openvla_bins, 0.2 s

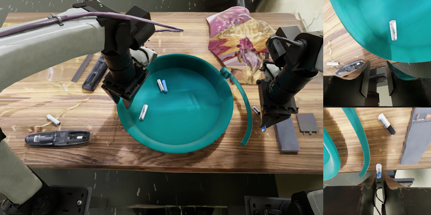R 282 40 557, 2 48 88, 99 10 -8, 9. L -107 -17 566, 4 41 91, 86 45 -24, 34. Camera 599, -2 -43 -90

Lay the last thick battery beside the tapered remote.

137 136 139 127 126 125 0 144 124 131 127 120 111 99
